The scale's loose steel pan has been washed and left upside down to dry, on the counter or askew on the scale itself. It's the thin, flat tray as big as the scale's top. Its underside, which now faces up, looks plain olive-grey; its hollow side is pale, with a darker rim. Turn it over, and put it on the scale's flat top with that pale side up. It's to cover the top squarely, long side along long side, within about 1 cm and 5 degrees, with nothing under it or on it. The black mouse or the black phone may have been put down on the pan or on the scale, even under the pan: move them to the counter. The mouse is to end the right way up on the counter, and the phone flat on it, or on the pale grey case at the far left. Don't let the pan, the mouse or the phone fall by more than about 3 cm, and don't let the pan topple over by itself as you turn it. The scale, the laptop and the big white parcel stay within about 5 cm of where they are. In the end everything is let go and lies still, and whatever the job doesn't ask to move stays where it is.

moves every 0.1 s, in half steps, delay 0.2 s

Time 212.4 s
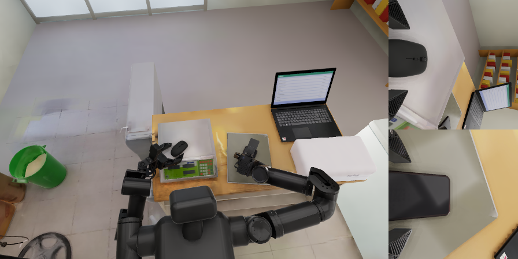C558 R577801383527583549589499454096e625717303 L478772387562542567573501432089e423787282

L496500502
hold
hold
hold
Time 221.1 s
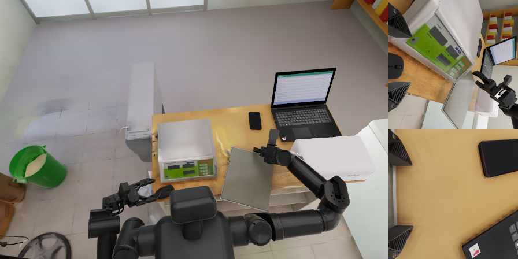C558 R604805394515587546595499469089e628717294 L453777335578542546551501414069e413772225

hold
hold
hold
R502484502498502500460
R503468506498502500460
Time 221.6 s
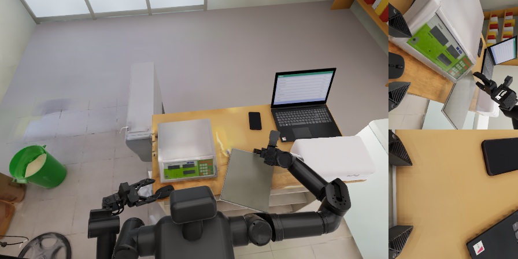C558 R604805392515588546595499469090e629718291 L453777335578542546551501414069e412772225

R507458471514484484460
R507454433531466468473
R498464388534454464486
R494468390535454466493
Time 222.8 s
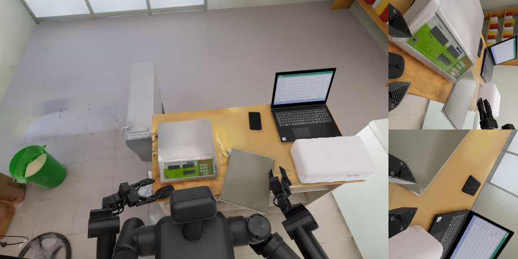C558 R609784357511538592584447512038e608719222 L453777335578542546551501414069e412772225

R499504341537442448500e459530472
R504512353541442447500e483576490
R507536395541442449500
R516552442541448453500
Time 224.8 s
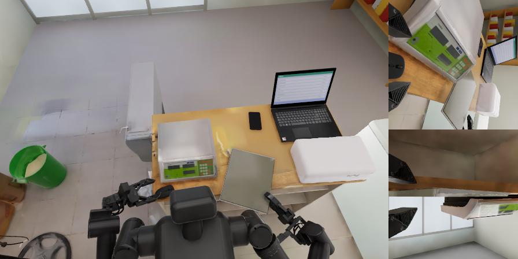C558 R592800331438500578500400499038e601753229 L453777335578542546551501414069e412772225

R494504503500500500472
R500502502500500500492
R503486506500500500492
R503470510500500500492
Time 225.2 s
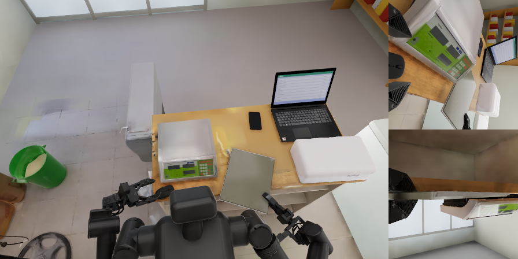C558 R591801331438499578501400499009e600754229 L453777335578542546551501414069e412772225

R505452511
R505442513
R505448511
R503456510
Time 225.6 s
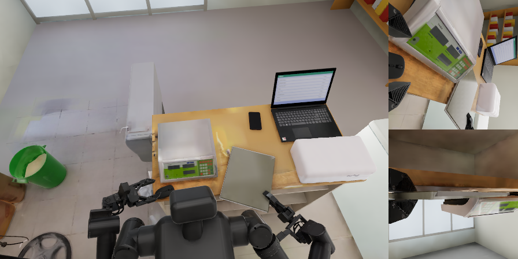C558 R592795333438500578500400501009e601752229 L453777335578542546551501414069e412772225

R503472506
R502482504
R500490502
R500490502
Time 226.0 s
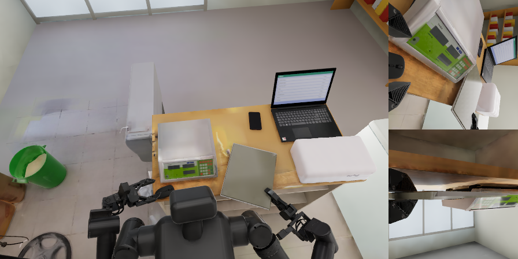C558 R592791334438500578500400501009e602750228 L453777335578542546551501414069e412772225

R500490502
R500490502
R500490502
R502490502
R500492502
R500496500
hold
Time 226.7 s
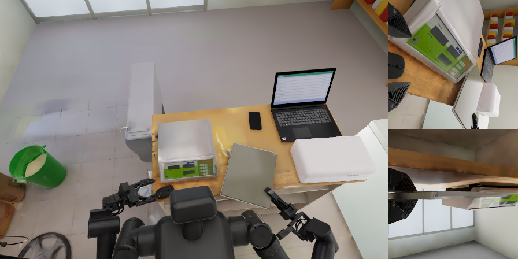C558 R592790334438500578500400500009e602750228 L453777335578542546551501414069e412772225

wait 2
R496480504495500511492
R493464511492498521492
R484434520484496540492
R477414525476494555492
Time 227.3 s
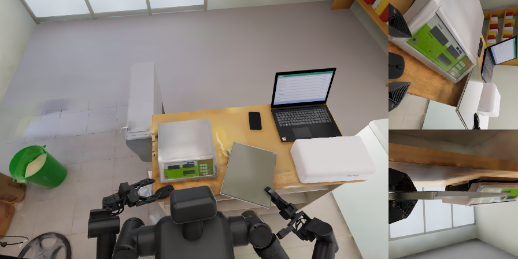C558 R592786335438497578506400501009e604748229 L453777335578542546551501414069e412772225

R470402523471490562492e572402532
R464414520466486560492e571390541
R454418521464484560492
R450418520466482558492
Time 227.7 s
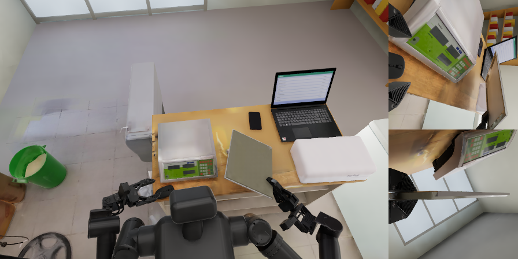C558 R588765342439483578545412515009e614736234 L453777335578542546551501414069e412772225

R446418518464480558492
R442418518464476558492
R438422519464476556492
R433424517464474556492
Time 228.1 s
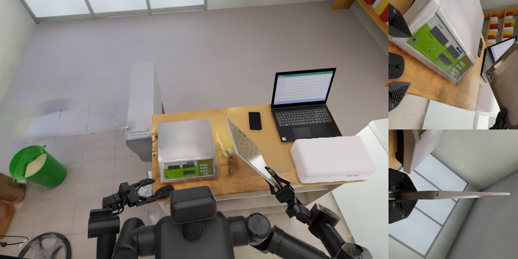C558 R581745348442473577575445537009e624716246 L453777335578542546551501414069e412772225

R429432514462474554492
R425438514459474553492e498438538
R419450513458472553492e493444527
R419454513459474551492
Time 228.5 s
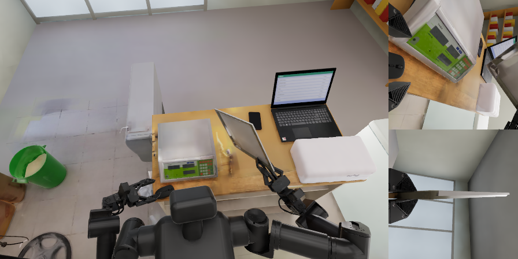C558 R568729355443470577581497559009e627700259 L453777335578542546551501414069e412772225

R411470512459474549492
R407482512457476547492
R401504511455476545492
R397518511457478545492
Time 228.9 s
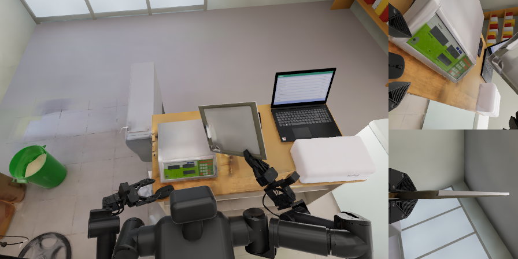C558 R556725360443474578567540562009e626693264 L453777335578542546551501414069e412772225

R393540514457480545492
R393552516456480543492
R397564513458484541492
R403566511462486538492
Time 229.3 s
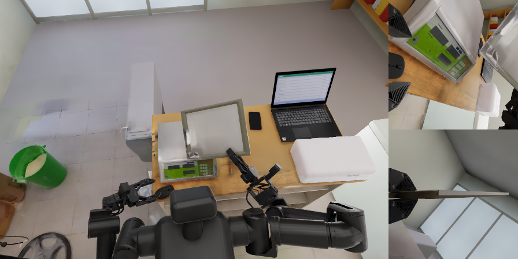C558 R537735365441485580542579546009e629702273 L453777335578542546551501414069e412772225

R409578512462490536492
R413586514462492534492
R425572510467494530492
R437558509475494525492
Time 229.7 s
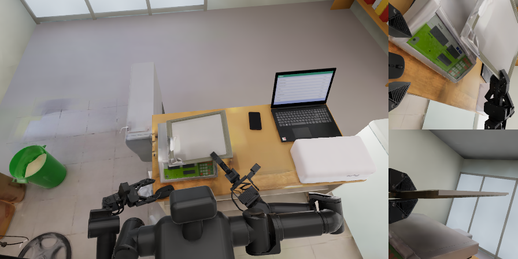C558 R519753368439497579517597517009e629725288 L453777335578542546551501414069e412772225

R458530507488496517492
R470508505495498513492
R484490504503498508492
R494484503507498505492e497498510
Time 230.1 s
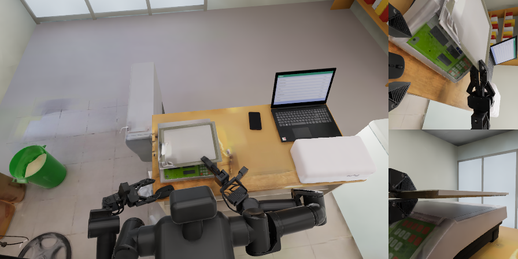C558 R508768370437505577503600497009e623739297 L453777335578542546551501414069e412772225

R498478502508500503492
R498478504506500501492
R496478500506498503492
R496480500506498503492
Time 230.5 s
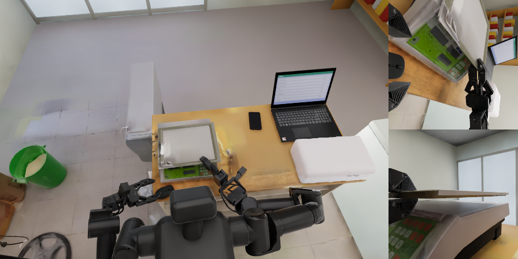C558 R507769370437505577502600496009e623740299 L453777335578542546551501414069e412772225

R500478502508500503492
R500480502508500503492
R498480502508500503492
R498482502506500503492
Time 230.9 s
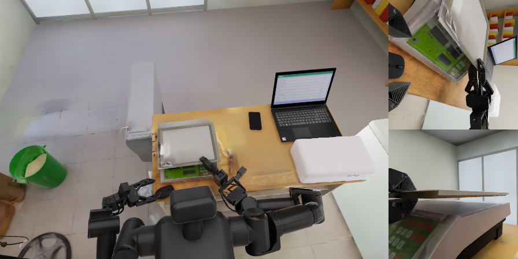C558 R507768370436505577502600496009e623740299 L453777335578542546551501414069e412772225

R498482500506500503492
R498482500506498503492
R496480498506498503492
R498480500506500503492
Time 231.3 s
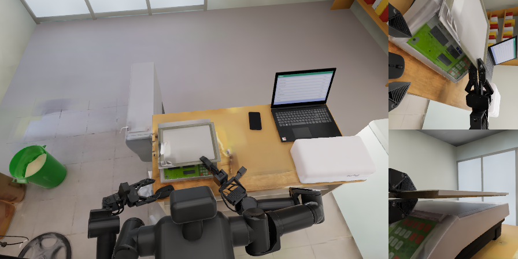C558 R507768370437504577502600496009e623740299 L453777335578542546551501414069e412772225

R498478502508500501492
R496480500506498503492
R496482500506498503492
R498478502508500503492
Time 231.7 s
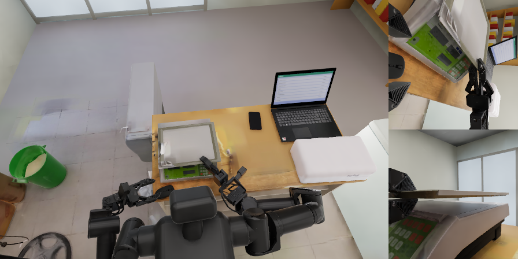C558 R507768370437505577502600496009e623740299 L453777335578542546551501414069e412772225

R498476502508500503492
R498480500506500503492
R496482500506498503492
R496482500506498503492
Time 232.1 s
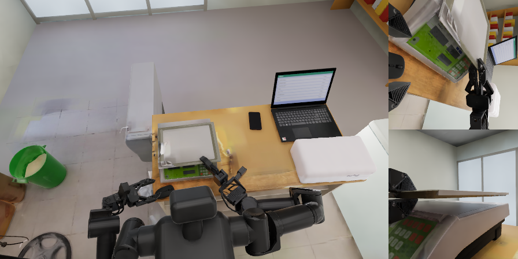C558 R507768370437504577502600496009e623740299 L453777335578542546551501414069e412772225

R498480500506500503492
R500478502508500503492
R498478500508500503492
R496480500506500503492
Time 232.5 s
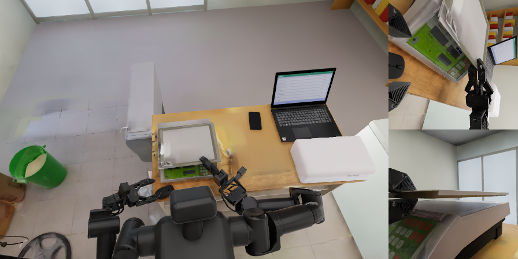C558 R507769370437504577502600496009e623740299 L453777335578542546551501414069e412772225

R498482500506500501492
R496482498506498501492
R496482498506498503492
R498482500506498503492
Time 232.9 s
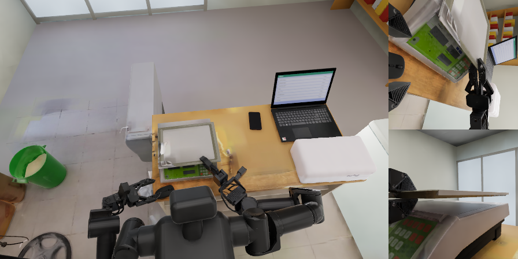C558 R507768370437504577502600496009e622740299 L453777335578542546551501414069e412772225

R498480502506500503492
R498478504506500503492
R498478502508500503492
R496478500508498503492
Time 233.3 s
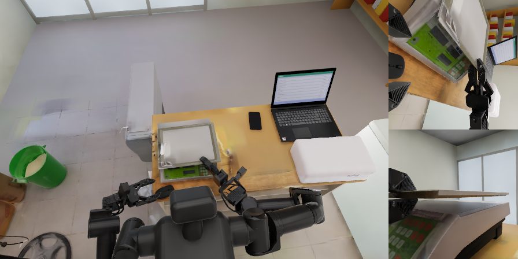C558 R507769370437505577502600495009e623740299 L453777335578542546551501414069e412772225

R496480500506498503492
R498482500506500503492
R500478502508500503492
R498478500506500503492
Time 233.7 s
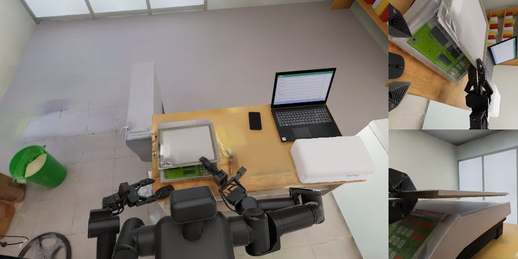C558 R507769370436505577502600495009e623740299 L453777335578542546551501414069e412772225

R496480500506498503492
R498482500506500503492
R498480502508500503492
R498480502508500503492
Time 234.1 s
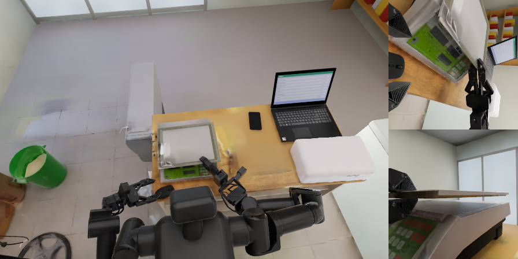C558 R507768370437505577502600495009e623740299 L453777335578542546551501414069e412772225

R496482498506498503492
R496480498506498503492
R498480500506498503492
R498480500506500503492
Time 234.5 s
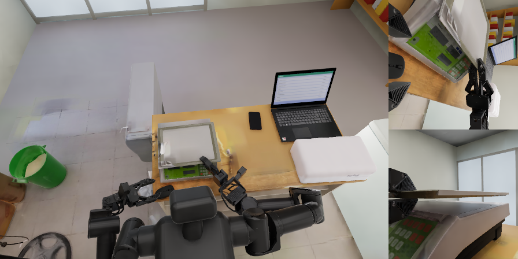C558 R507768370437504577502600496009e622740299 L453777335578542546551501414069e412772225

R498478502508500503492
R496478500508500503492
R496482498506498503492
R496484498506498501492
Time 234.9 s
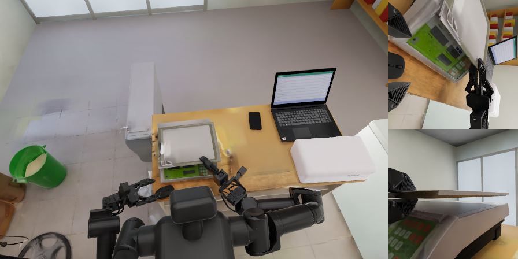C558 R507768370437504577502600496009e623740299 L453777335578542546551501414069e412772225

R498482500506500501492
R500480502506500503492
R498482500506498503492
R496480500506498503492
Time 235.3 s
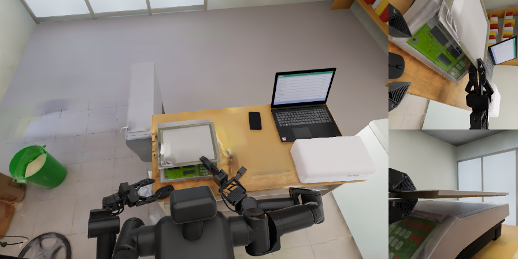C558 R507768370437505577502600496009e623740299 L453777335578542546551501414069e412772225

R498478504508500503492
R498478502508500503492
R498478502508500503492
R498478500506500503492
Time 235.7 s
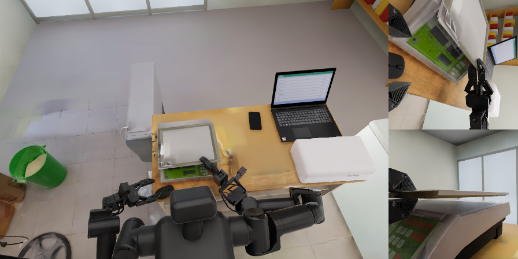C558 R507769370437505577502600496009e623740299 L453777335578542546551501414069e412772225

R498480500506500503492
R496480500506498503492
R496482500506498503492
R498480502506500503492
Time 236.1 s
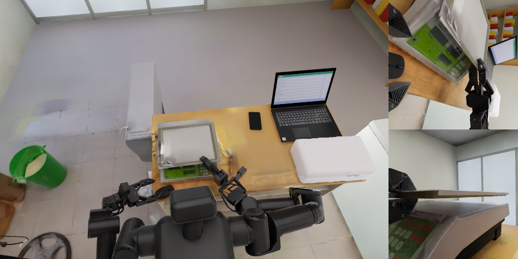C558 R507768370437504577502600496009e623740299 L453777335578542546551501414069e412772225

R500478502508500503492
R498478502508500503492
R496478500508498503492
R496480500506498503492
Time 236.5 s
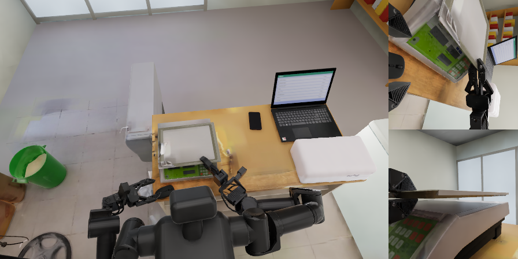C558 R507768370437505577502600496009e623740299 L453777335578542546551501414069e412772225

R498480500506500503492
R500478502508500503492
R498478500508500503492
R496482500506498503492
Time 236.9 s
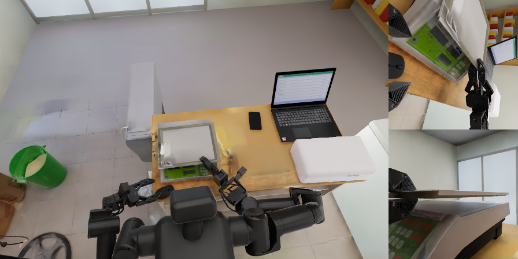C558 R507768370437504577502600496009e623740299 L453777335578542546551501414069e412772225

R496482500506498503492
R498480500506500501492
R500478504508500503492
R498480502506500503492
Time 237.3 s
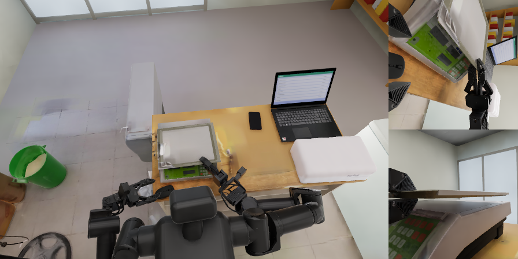C558 R507769370436505577502600495009e623740299 L453777335578542546551501414069e412772225

R496480500506500503492
R498478502508500503492
R496478498506498503492
R496480498506498503492
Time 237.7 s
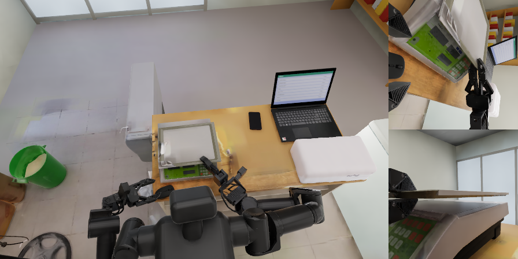C558 R508768370437505578502600496009e622740299 L453777335578542546551501414069e412772225

R492494497506500503492
R487506495508500503492
R483516490506500503492
R485518490504502504492
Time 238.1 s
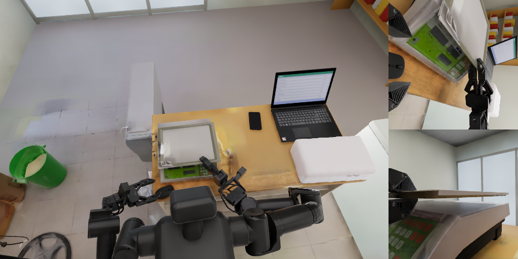C558 R507769370437504578502600496009e622741299 L453777335578542546551501414069e412772225

R489510493504500504492
R494506497506500501492
R498508498
R498510498
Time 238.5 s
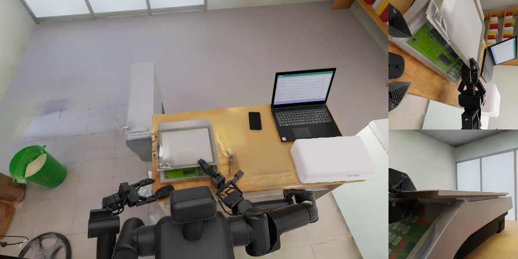C558 R505774369438503578501600497009e619747300 L453777335578542546551501414069e412772225

R500506498
R500504498
hold
hold
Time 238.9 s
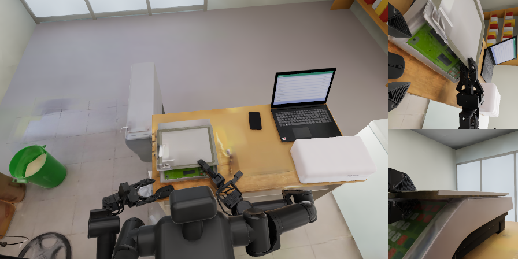C558 R504775369438501578501600499009e618748301 L453777335578542546551501414069e412772225

hold
hold
hold
hold
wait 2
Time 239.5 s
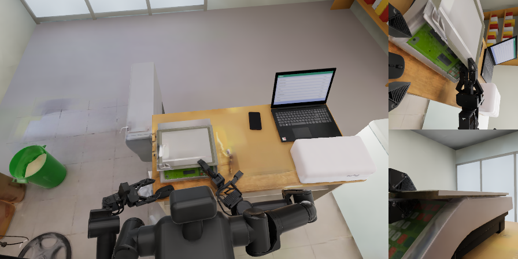C558 R504775369438501578501600499009e618748301 L453777335578542546551501414069e412772225

R502502498500498500519 L502498504500498500460
R502502496500498500519 L505496510500496500460
R504500498500500500516 L514492519500492500460
R504496500500502502507 L521490526502486500460
R511494487496504498500 L532484537502480500470
